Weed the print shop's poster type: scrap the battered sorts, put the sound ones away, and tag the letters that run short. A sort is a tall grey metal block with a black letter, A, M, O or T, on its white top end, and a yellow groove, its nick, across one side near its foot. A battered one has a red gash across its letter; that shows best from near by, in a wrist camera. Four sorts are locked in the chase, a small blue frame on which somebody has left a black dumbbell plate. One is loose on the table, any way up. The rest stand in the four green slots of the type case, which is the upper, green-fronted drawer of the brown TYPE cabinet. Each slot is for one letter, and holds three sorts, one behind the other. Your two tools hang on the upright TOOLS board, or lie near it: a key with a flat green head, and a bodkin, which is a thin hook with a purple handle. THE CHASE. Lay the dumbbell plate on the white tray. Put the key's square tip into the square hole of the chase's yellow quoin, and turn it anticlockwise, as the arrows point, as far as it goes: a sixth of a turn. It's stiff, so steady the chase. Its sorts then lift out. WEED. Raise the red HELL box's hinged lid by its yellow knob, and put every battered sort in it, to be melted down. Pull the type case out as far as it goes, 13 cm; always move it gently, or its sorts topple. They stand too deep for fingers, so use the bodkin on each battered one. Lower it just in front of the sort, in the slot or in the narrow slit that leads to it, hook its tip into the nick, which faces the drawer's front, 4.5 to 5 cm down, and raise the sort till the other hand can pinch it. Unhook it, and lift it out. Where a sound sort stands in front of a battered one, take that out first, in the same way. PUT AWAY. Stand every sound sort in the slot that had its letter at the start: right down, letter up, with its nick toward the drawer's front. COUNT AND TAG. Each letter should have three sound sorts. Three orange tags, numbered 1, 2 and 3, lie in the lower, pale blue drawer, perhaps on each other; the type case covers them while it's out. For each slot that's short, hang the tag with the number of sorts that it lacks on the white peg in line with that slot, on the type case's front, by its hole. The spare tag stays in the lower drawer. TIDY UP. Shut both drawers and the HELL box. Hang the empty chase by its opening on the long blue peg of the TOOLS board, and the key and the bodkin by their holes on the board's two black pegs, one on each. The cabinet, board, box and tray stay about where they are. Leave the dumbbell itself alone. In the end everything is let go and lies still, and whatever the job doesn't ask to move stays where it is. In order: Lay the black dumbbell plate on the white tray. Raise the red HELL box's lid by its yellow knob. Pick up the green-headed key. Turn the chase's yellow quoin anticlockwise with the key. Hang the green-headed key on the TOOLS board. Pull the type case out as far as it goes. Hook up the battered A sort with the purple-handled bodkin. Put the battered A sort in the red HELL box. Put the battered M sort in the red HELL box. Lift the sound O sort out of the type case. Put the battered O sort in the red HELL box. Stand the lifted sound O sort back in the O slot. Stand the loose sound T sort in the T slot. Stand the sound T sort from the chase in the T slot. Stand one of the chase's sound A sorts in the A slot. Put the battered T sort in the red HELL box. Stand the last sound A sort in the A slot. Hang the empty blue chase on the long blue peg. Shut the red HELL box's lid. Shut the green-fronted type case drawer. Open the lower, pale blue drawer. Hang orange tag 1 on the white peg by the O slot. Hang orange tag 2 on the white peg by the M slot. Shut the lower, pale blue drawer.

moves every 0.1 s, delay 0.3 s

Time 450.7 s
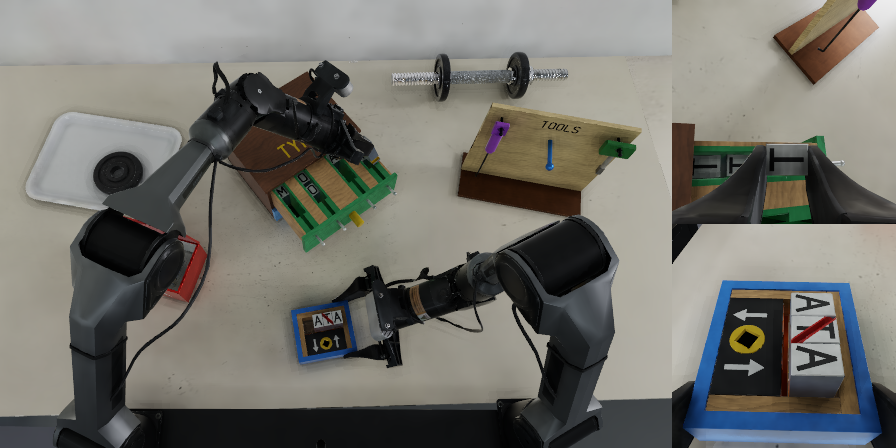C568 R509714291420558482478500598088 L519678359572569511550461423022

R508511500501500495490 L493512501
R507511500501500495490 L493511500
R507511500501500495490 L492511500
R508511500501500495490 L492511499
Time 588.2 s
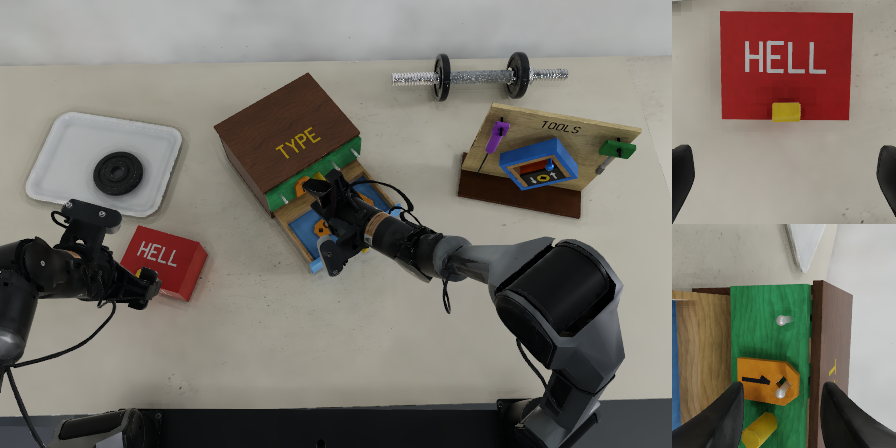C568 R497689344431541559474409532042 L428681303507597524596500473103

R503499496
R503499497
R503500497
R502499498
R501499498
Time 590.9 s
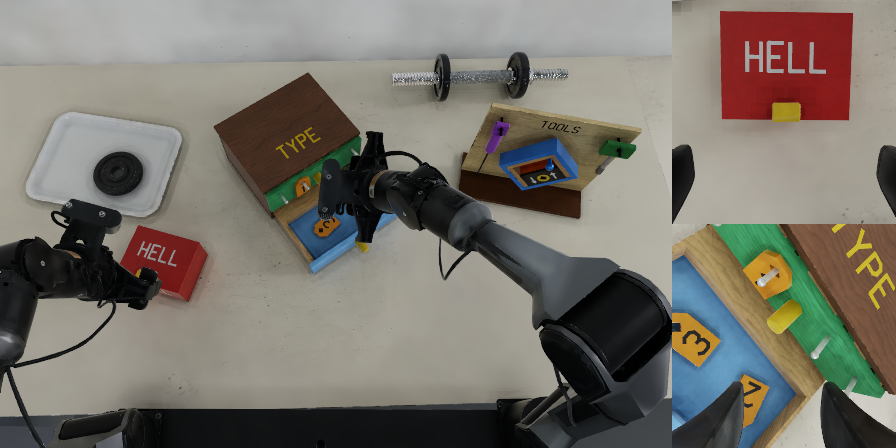C568 R514687346470586542514460591042 L428681303507597524596500473104

R510521500480518500500
R509520499481517500500
R506514498485512500500
R504512498487510500500
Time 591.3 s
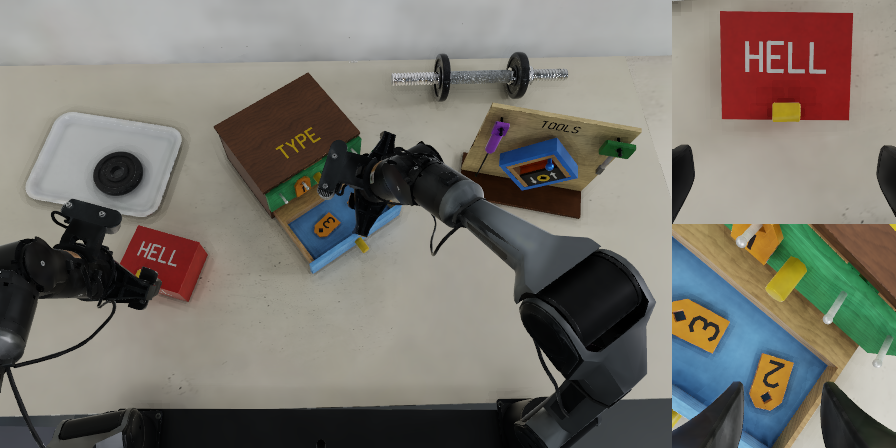C568 R518693346478593530530477592042 L428681303507597524596500473103

R504511499488509500500
R503511499489509500500
R503510498489509500500
R503510498490508500500
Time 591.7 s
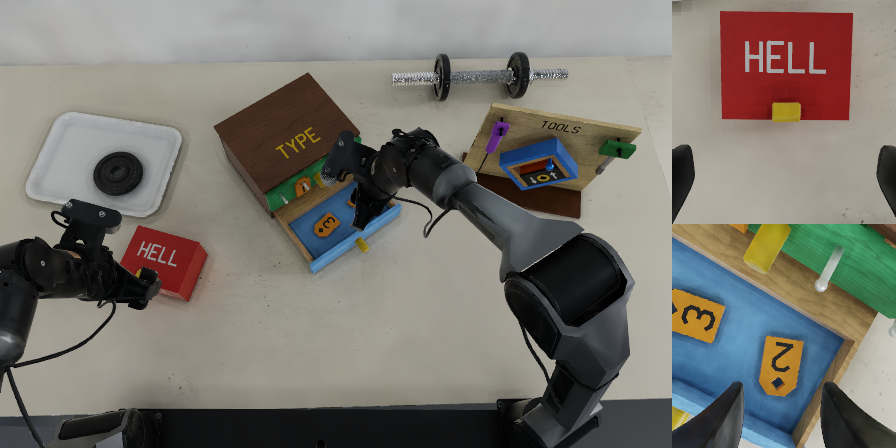C568 R520696346482596521543489590042 L428681303507597524596500473104

R503510498490508500500
R503509498491507500500
R501506498493504500500
R499504498495502500500
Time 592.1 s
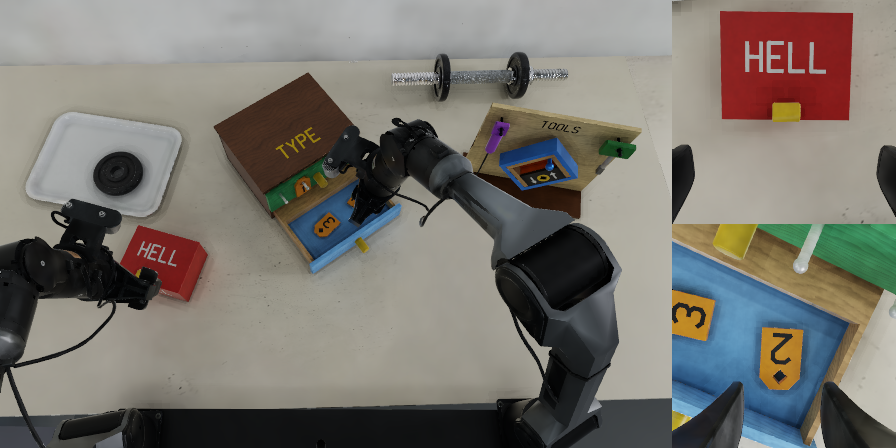C568 R522699347485598513552497585042 L428681303507597524596500473104

R498502498496501501500
R498502498497500501500
R498502498
R498502498
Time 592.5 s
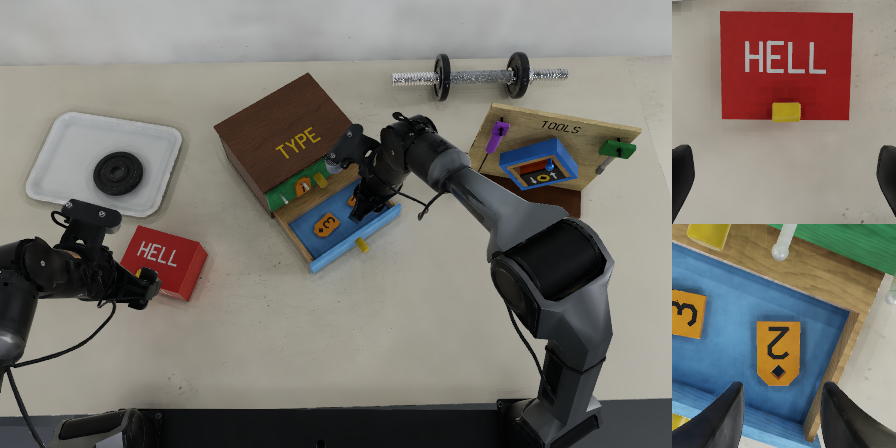C568 R523700347485598510555499584042 L428681303507597524596500473104

R498502498
R499501499
hold
hold
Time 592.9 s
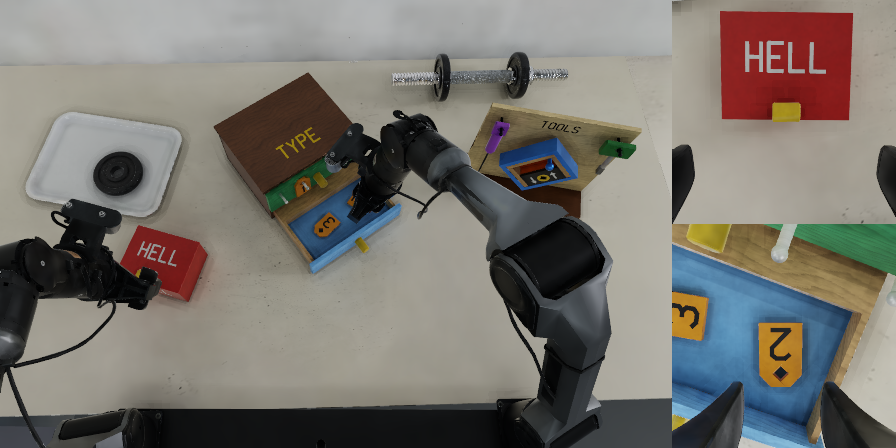C568 R522701346485598509555501583042 L428681303507597524596500473104

hold
hold
R497507501
R494513502
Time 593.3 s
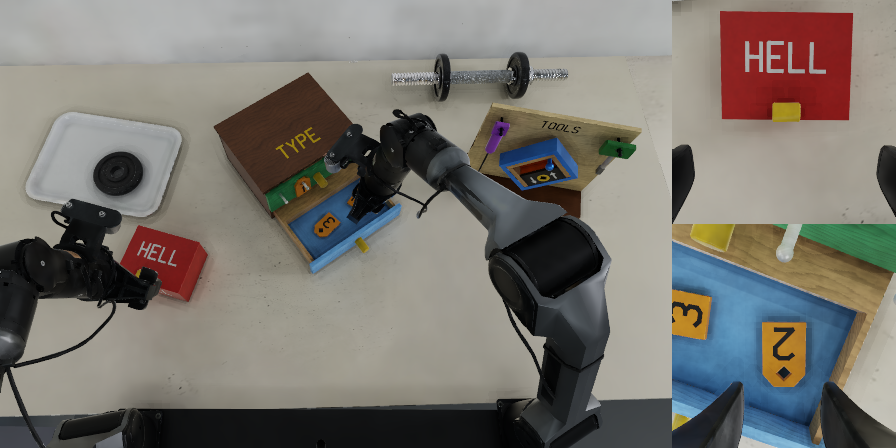C568 R522701346485599508555502584042 L428681303507597524596500473104

R494518503
R493517504
R494514505
R494511503
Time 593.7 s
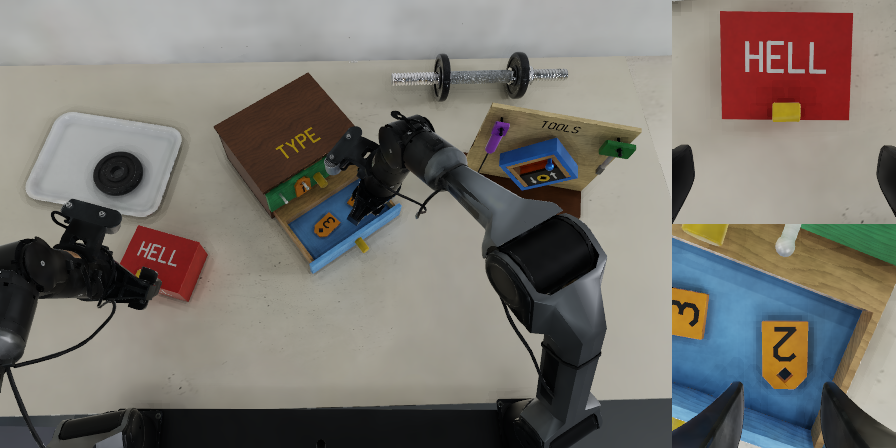C568 R522705346486599506555502583042 L428681303507597524596500473104

R495509501
R495509501
R495509500
R495511499
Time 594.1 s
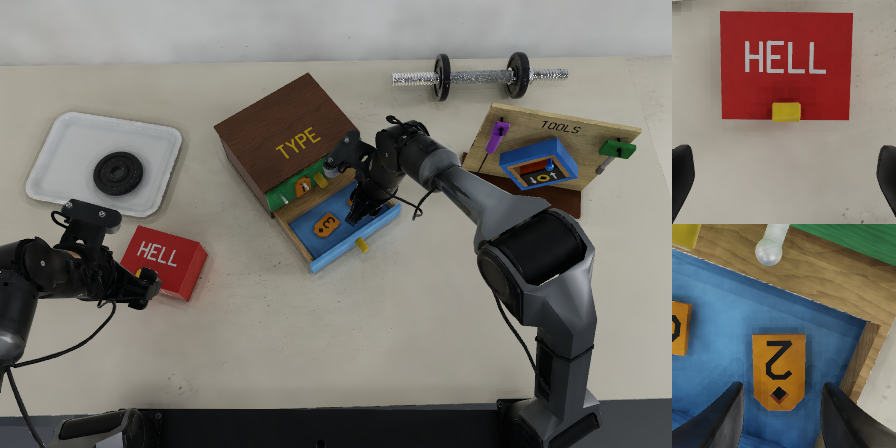C568 R521708348485599507556502583042 L428681303507597524596500473104

R495511499
R496508498
R497505498
R498504498
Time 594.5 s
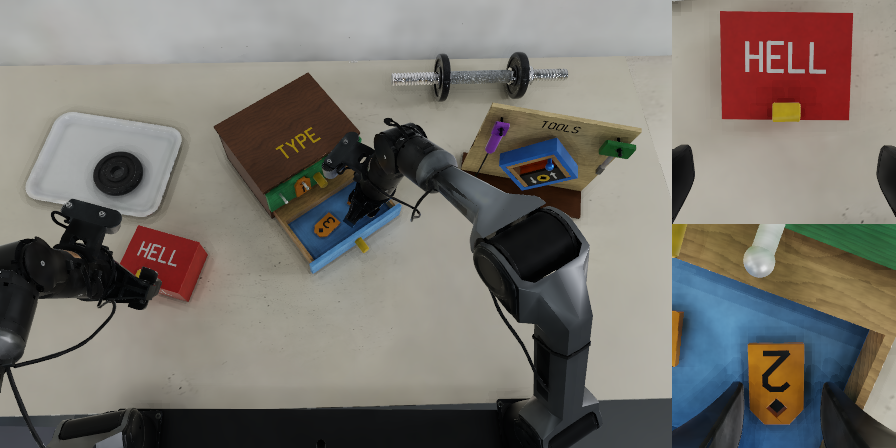C568 R521710348485599508556502583042 L428681303507597524596500473104

R498504497
R498504497
R498503498
R498502498
R499501499
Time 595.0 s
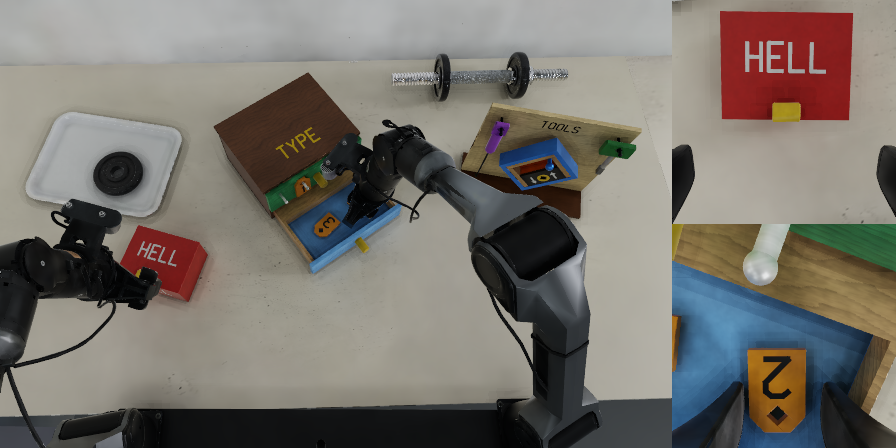C568 R520711348485599508556502583042 L428681303507597524596500473104

hold
hold
hold
R500501499
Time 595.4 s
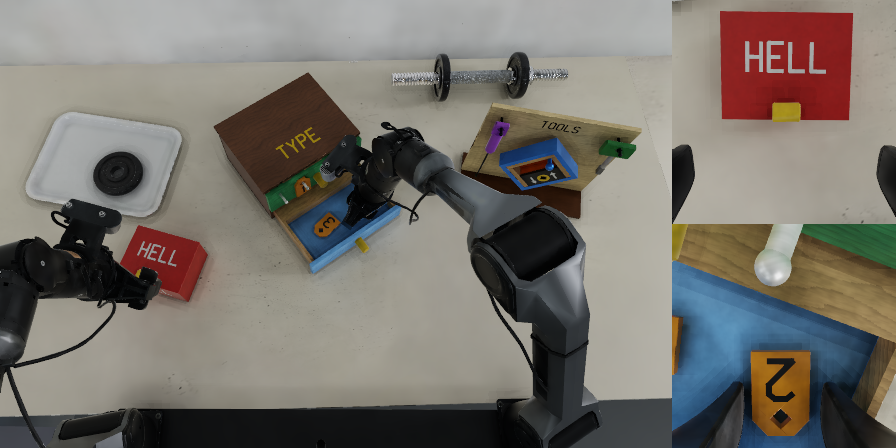C568 R520711348485598508555501583042 L428681303507597524596500473104

R500502499
R500502499
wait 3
R500501499500499499478
R500501499500499499478
R500501499500500499489
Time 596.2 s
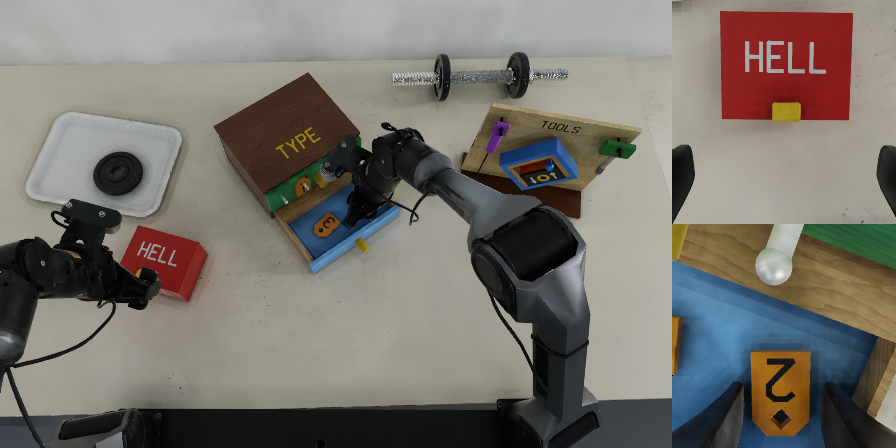C568 R520711348485598509555501583036 L428681303507597524596500473104

R501501499500500499491
R501501499500500500491
R501501499500500500491
R501491499
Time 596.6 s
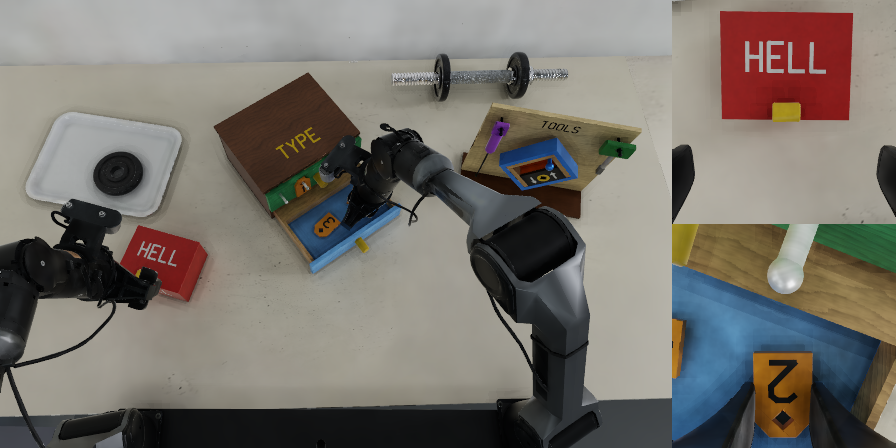C568 R519711348484598509555501584029 L428681303507597524596500473104

R502480499
R502475498
R501469500
R500472504
R499478507
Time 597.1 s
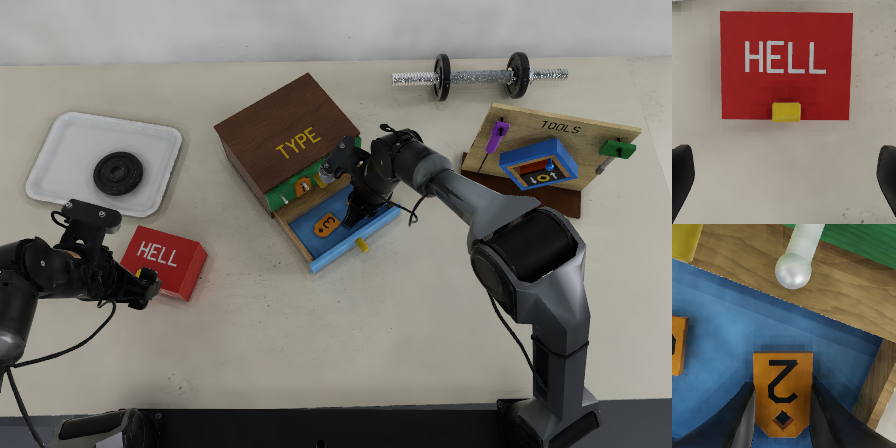C568 R520710346485599507554502584029 L428681303507597524596500473104

R499483508503501501490
R499485507
R499485507503501501490
R499486507
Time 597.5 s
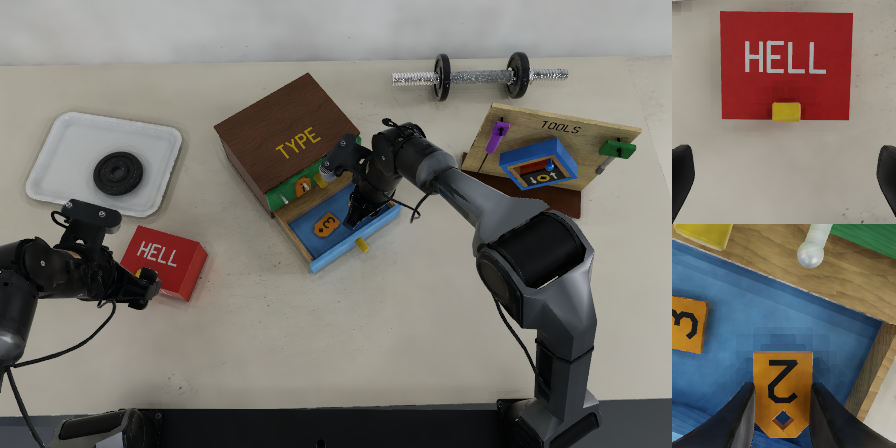C568 R520707345486599506554502584029 L428681303507597524596500473104

R499488506
R499492504
R500496502
hold
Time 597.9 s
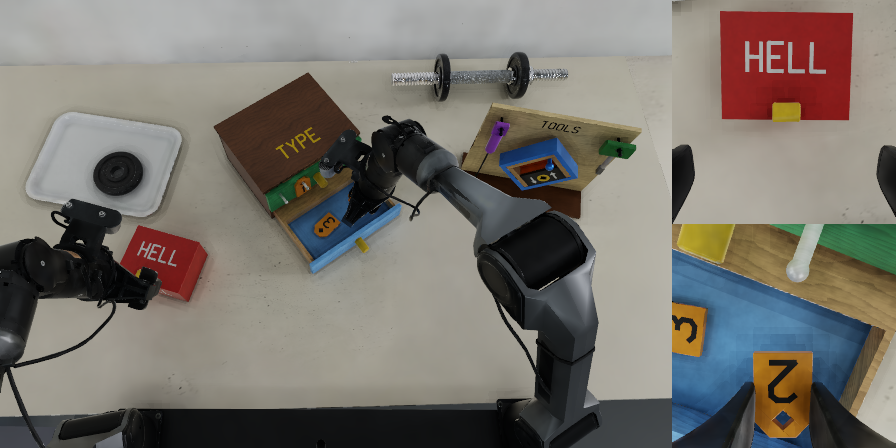C568 R520704347485599508555501584029 L428681303507597524596500473104

hold
hold
hold
R500494498501505503490
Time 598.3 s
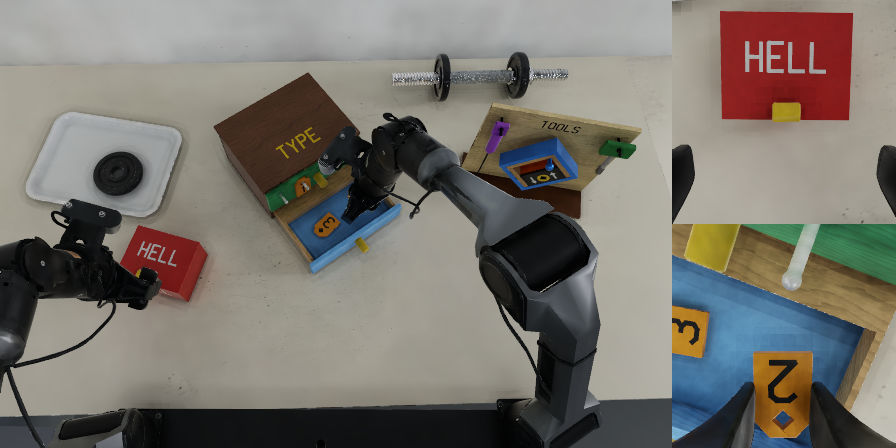C568 R520704347485599508555501584029 L428681303507597524596500473104

R499488496502511507490
R498482493502516510490
R496480492503520513490
R495481493502522515490
R495482493502522516490
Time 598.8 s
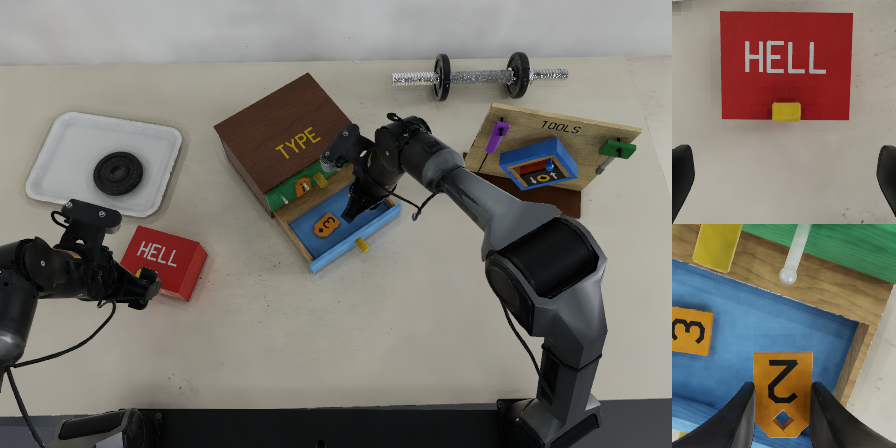C568 R519698345481597513563502578029 L428681303507597524596500473104

R493485494502521516490
R491487494502521516490
R489490496501521517490
R488492497501521517490
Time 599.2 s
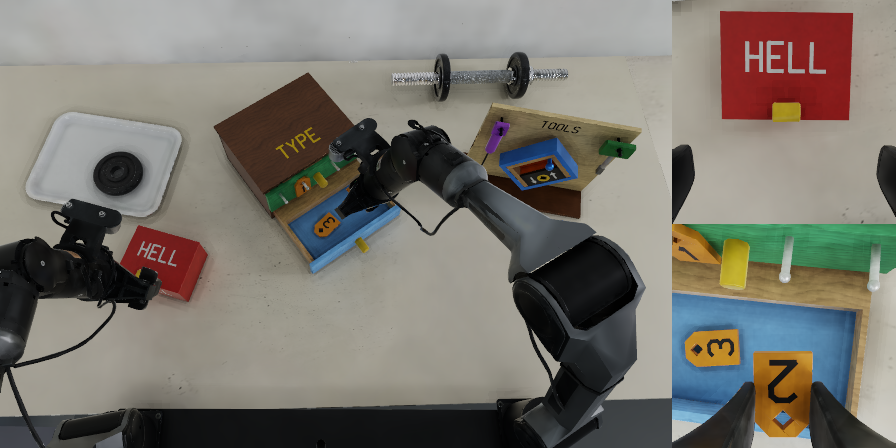C568 R518692343471594520577511564029 L428681303507597524596500473104

R487495498501520517490
R486496498501520517490
R485497499501520517490
R485497499501521517490
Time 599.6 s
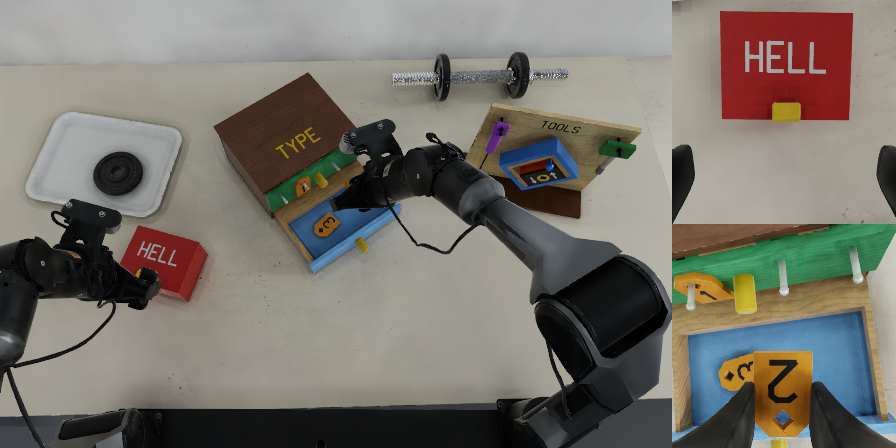C568 R514688342460587530587526542029 L428681303507597524596500473104

R485497499501521517490
R486497500500521517490
R487497500501521517490
R488497500501521516490
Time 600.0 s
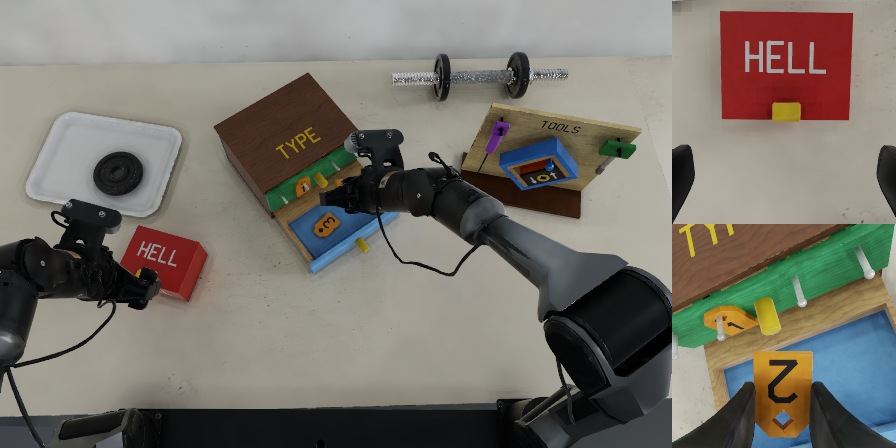C568 R508687341452578540588542523029 L428681303507597524596500473104

R490498500501519514490
R492498501500517512490
R496500501500512508490
R499501501500508505490
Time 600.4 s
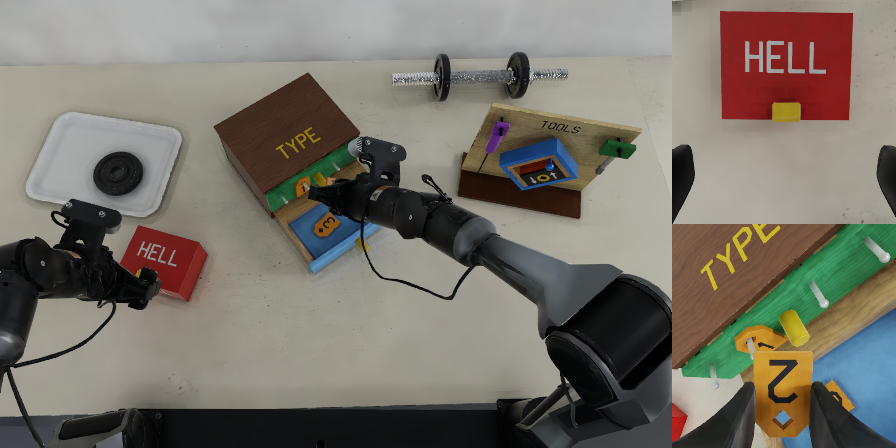C568 R504685340449571549583555507029 L428681303507597524596500473104

R501502500501506503490
R501503500500505502490
R501504500500504501490
R502503500500503501490
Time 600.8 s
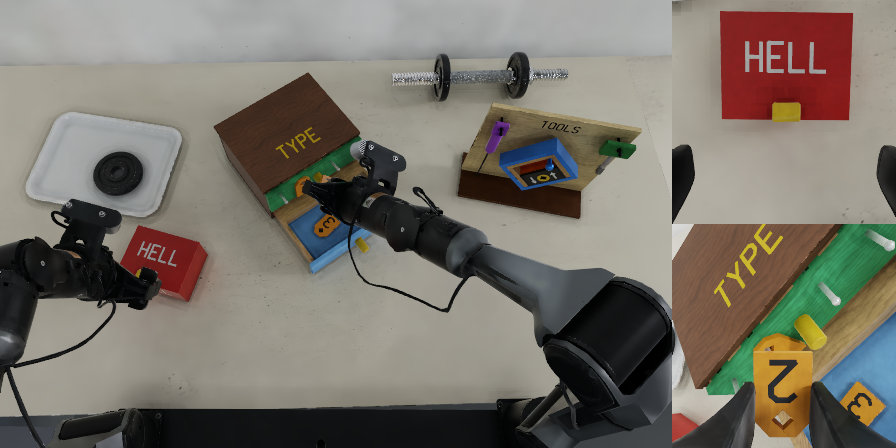C568 R501684341449567554579561499029 L428681303507597524596500473104

R502503500500504501490
R501504500501504501490
R500503500501505502490
R499502500500506504490
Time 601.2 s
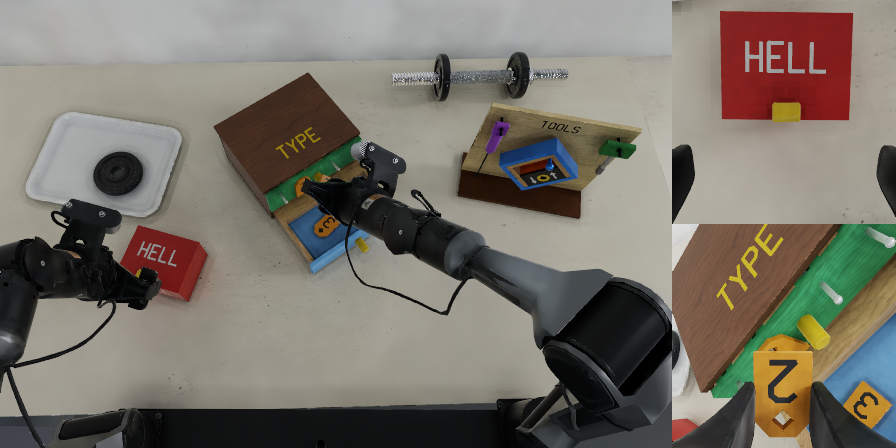C568 R501684341449566555578563497029 L428681303507597524596500473104

R495501499500511509490
R491501499500515513490
R488501499501518515490
R488503499501519514490
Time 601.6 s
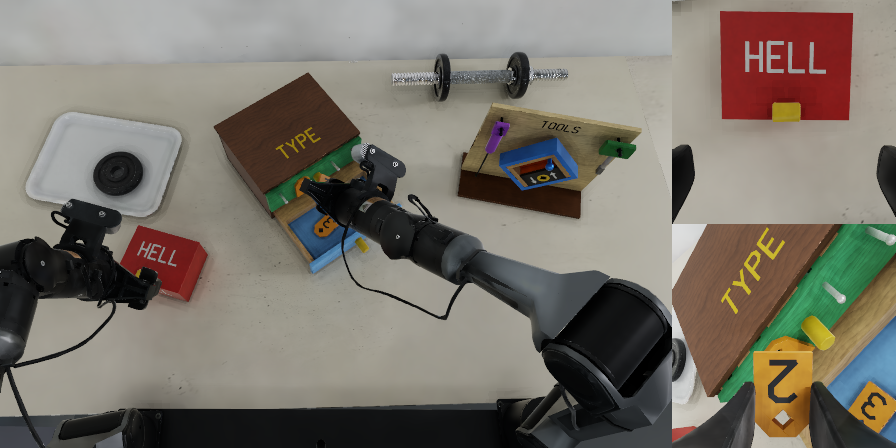C568 R500683340450563559574567492029 L428681303507597524596500473104

R489508498500520514490
R491512498499521514490
R492516498500520514490
R493518498502519515490
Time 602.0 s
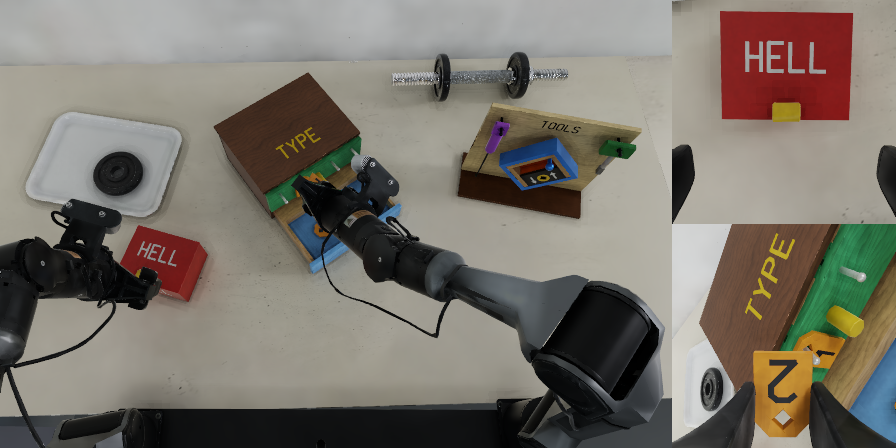C568 R493682339452553570555580477029 L428681303507597524596500473104

R497514500502514510490
R497513500502511510490
R498513500503509509490
R497513499503509510490
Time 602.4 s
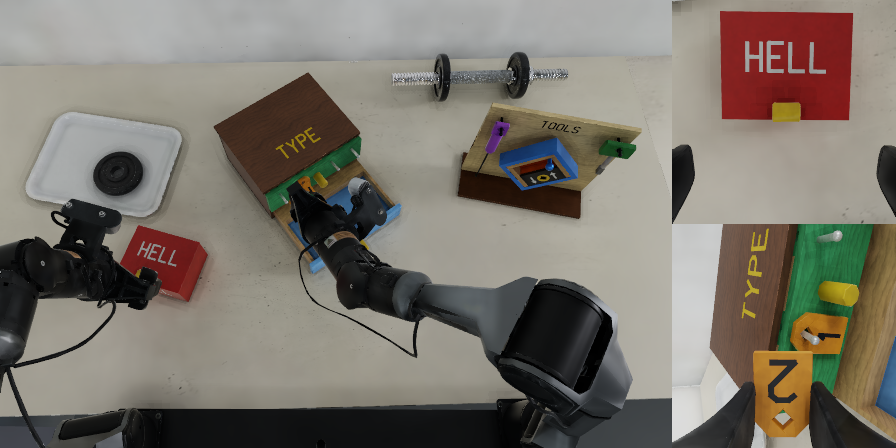C568 R490685339458546578539587469029 L428681303507597524596500473104

R498510499503506506490
R498508502502503502490
R499507505
R498507507502501499490
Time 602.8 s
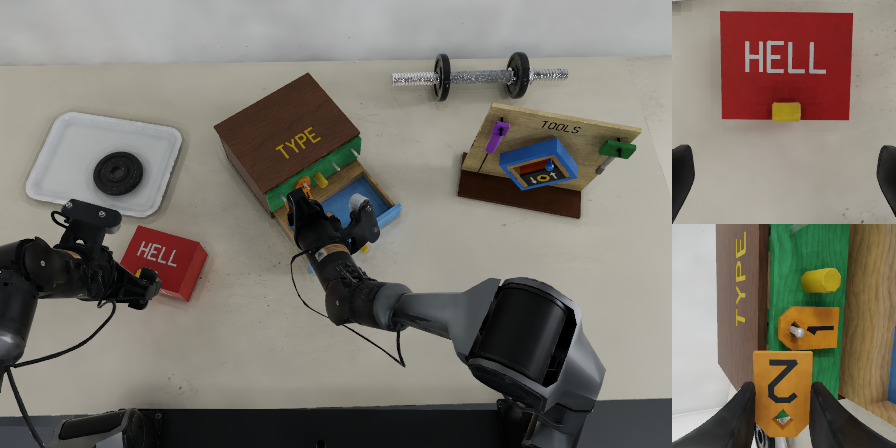C568 R489688339462540583525591467029 L428681303507597524596500473104

R497506509
R498504508
R499502506
R501501505
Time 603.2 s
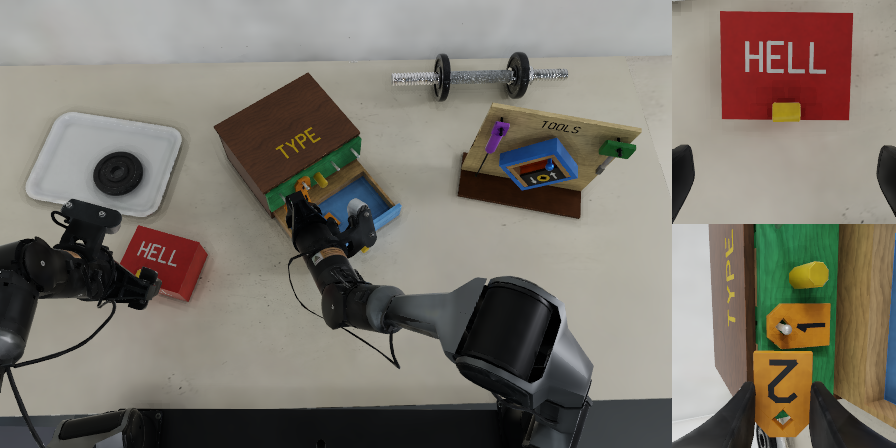C568 R488690339462540583524591467029 L428681303507597524596500473104

R501501505
R502501505
R502501505
R501502503
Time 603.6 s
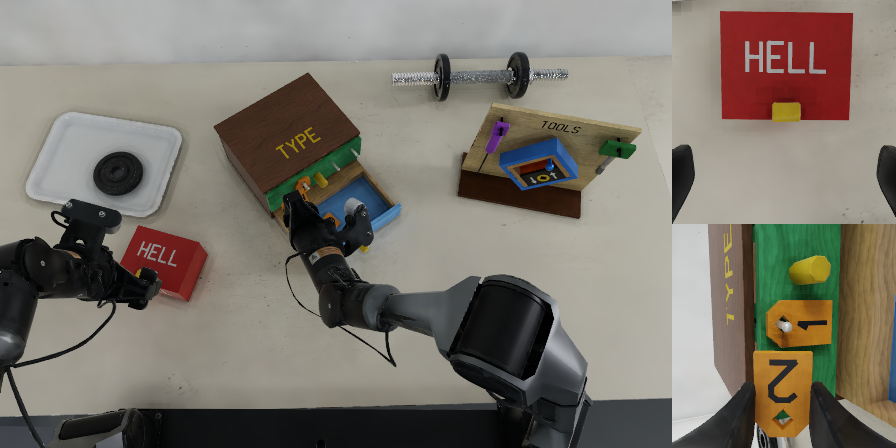C568 R487690340462540583524591467029 L428681303507597524596500473104

hold
hold
hold
hold
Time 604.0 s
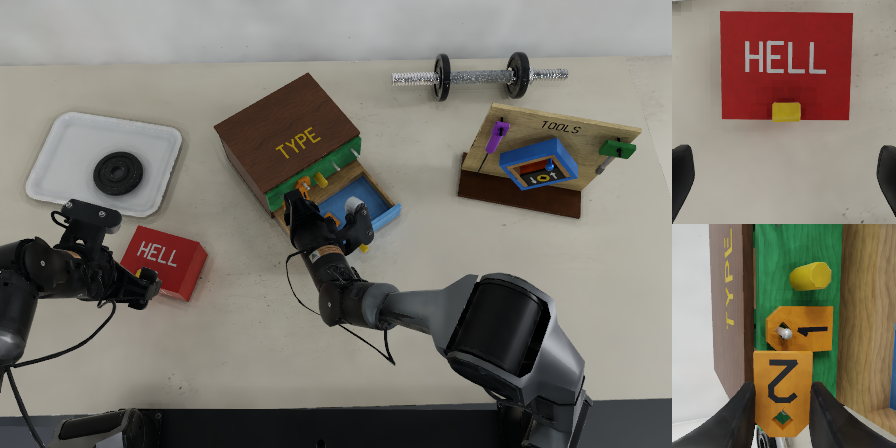C568 R488690341463539584525592468029 L428681303507597524596500473104

R500501500499499501490
R500502500498497502490
R499503502498498502490
R499505502498498501490
R498507501
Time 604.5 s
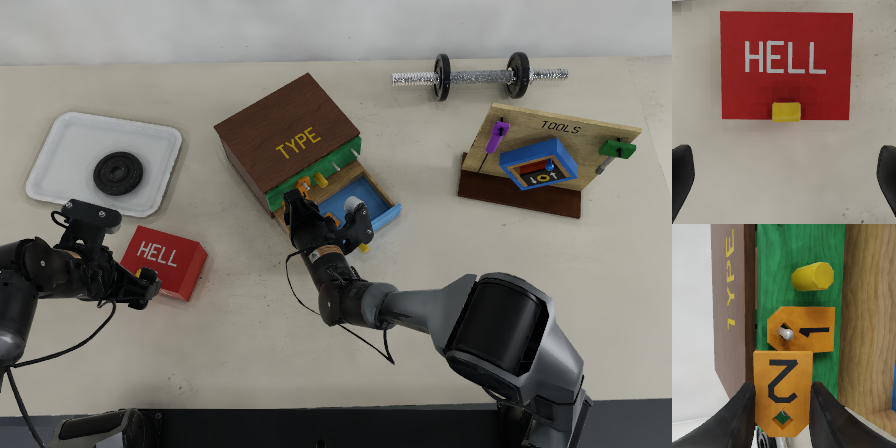C568 R487690341461538584524592470029 L428681303507597524596500473104

R497507501
R498507501
R498507500
R498507500497500500490
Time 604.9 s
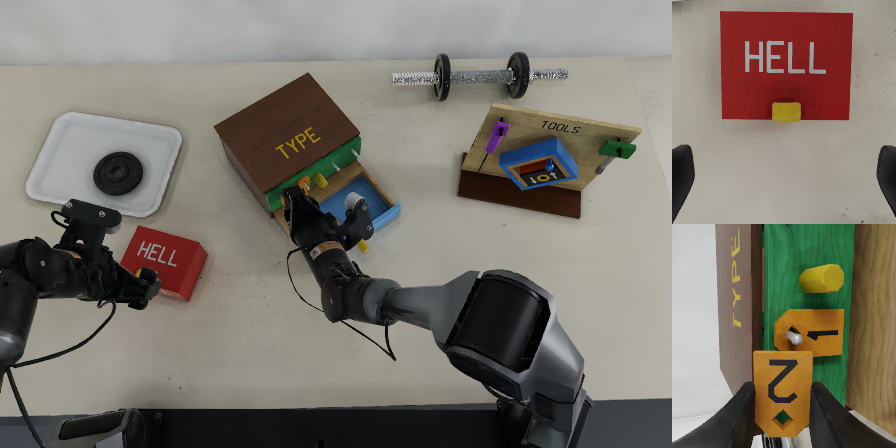C568 R487690342460537584524592470029 L428681303507597524596500473104

R498507500497500500490
R498507500
R499507500
R500506499
R500506499
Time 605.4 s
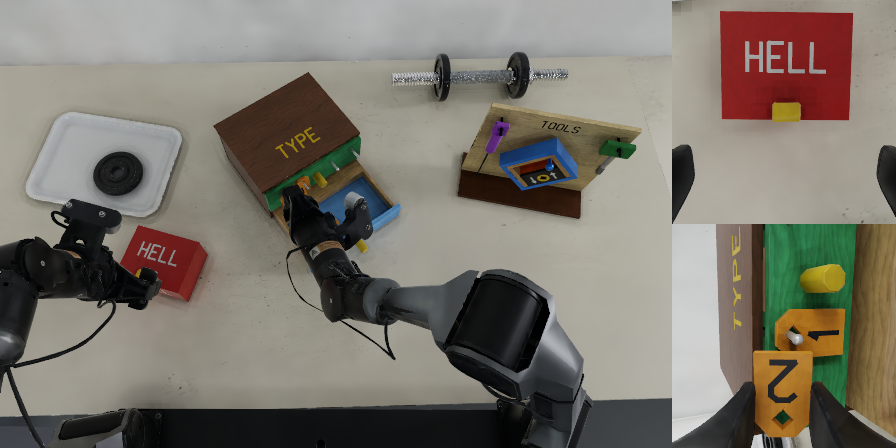C568 R487689342460537584524592470029 L428681303507597524596500473104

R500507499
R500507499
R500506499
R501506499
R500507499
R500506496497500499490
R500505493497501499490
R499505492497501499490
R500506493497501499490
R500504494
R499502495
